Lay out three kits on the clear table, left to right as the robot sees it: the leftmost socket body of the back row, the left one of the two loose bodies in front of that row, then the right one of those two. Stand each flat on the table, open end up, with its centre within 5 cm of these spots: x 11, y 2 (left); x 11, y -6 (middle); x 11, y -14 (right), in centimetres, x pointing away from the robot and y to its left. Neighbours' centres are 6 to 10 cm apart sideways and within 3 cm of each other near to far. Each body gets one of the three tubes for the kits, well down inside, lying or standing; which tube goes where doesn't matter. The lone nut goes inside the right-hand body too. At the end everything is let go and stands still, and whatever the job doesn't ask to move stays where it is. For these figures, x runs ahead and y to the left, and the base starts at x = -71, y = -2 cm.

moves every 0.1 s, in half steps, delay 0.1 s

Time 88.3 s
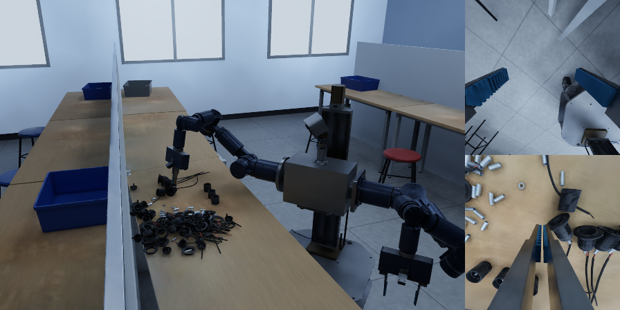C520 R426698687485598490442500581003e475630753 L644732517496599490414502550092e704691528 E442532

hold
hold
R488500496500500500516
R476500493500500500516
R474502493
R474502493e474514493
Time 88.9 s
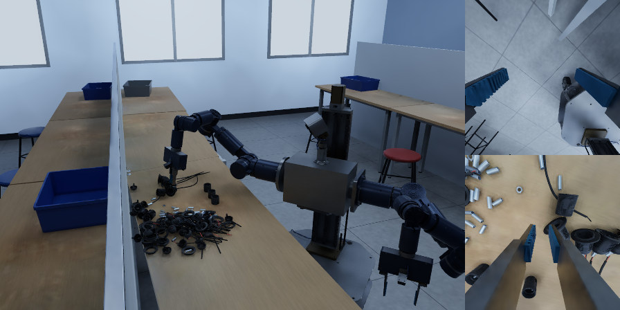C520 R423699687486598490442500581018e473630751 L644732517496599490414502550092e704691528 E442532

R474502493500502500500e472518495
R474504493
R474502493
R478500495
R478504495500502502500e480514498
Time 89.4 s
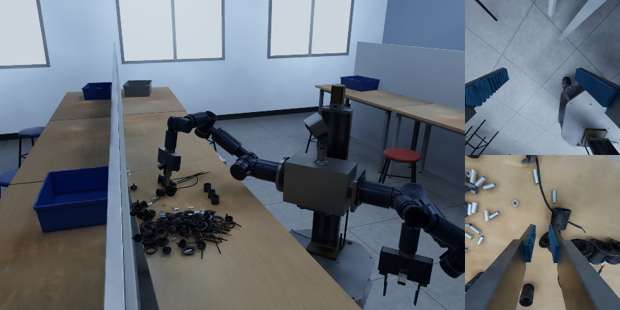C520 R416699685486598490442500582018e468631748 L644732517496599490414502550092e704691528 E442532

R476506495e476518497
R474508497
R474508495
R474508495
R474506495
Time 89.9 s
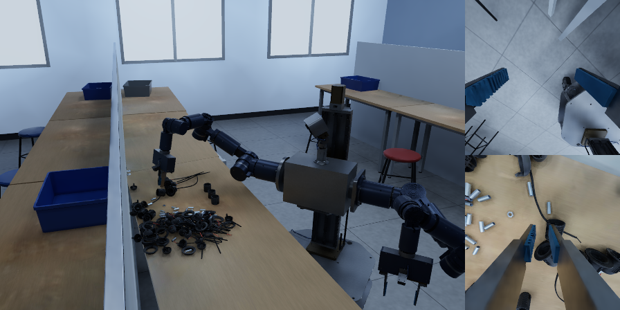C520 R409701684484598490443499582018e464633745 L644732517496599490414502550092e704691528 E442532

R476506495498502500500e478516493
R478512495e478522499
R482520500
R486520500
R486516498
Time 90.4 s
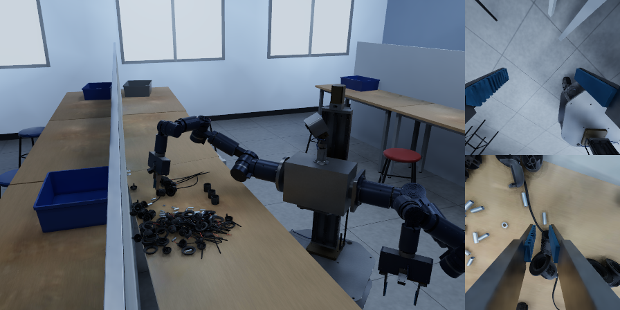C520 R403704682484598489443500582018e460636743 L644732517496599490414502550092e704691528 E442532

R488514498
R490512498e484516500
R494506500e484518504
R496510502
R496512498
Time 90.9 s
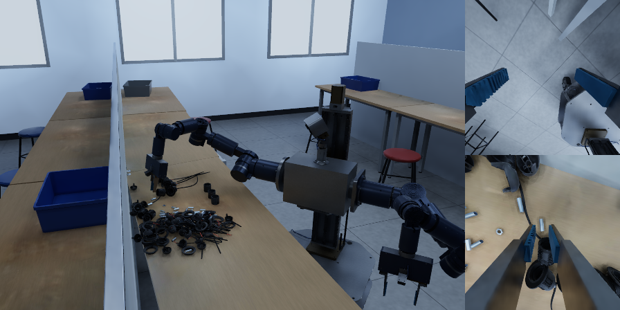C520 R400707682484598489443500582018e457639743 L644732517496599490414502550092e704691528 E442532

R498512498
R498510498
R498508498
R498508500e490516504
R498508500e488518504
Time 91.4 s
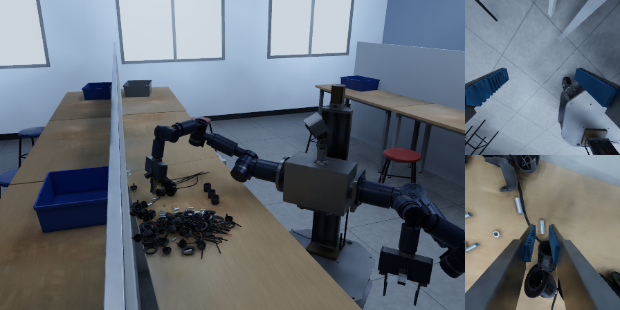C520 R400710681484598488443500582018e456640743 L644732517496599490414502550092e704691528 E442532

R498508500
R498506500
R498506500
R498506500
R498504500
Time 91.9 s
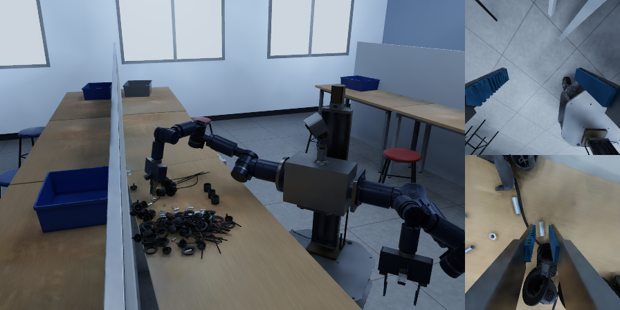C520 R399712681484598489443500582018e455642743 L644732517496599490414502550092e704691528 E442532

R500502498
R500504498e492512502
R498504500e490514502
R498506502
R500504500
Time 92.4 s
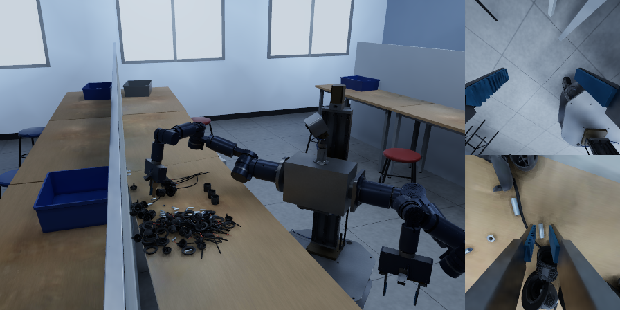C520 R399713681484598489443500582018e454644744 L644732517496599490414502550092e704691528 E442532

R500504498
R498504500
R498504500
R498504498
hold
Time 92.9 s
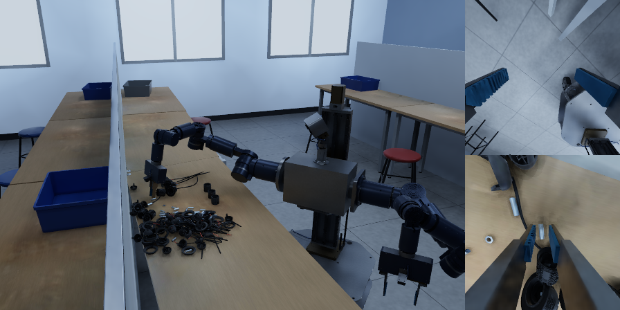C520 R399714681484598489443500582018e453644744 L644732517496599490414502550092e704691528 E442532

hold
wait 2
R500510500502494500500
R498522498502488500500
R498520498500490500500
R500512500
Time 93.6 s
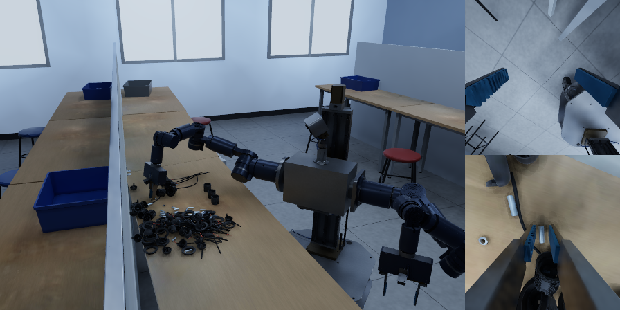C520 R399717680485598488439500579018e453645743 L644732517496599490414502550092e704691528 E442532

R500506500
R498502500500500500488
R498500500500500500488
hold
hold
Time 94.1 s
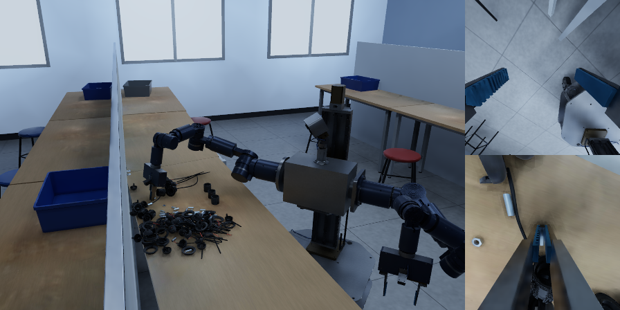C520 R398718681484598488438500579007e453646744 L644732517496599490414502551092e704691528 E442532

hold
R502490498
R500480498
R500476500
R500474500e496504498
R502474500502508498500e494500492
R502478502504516496500
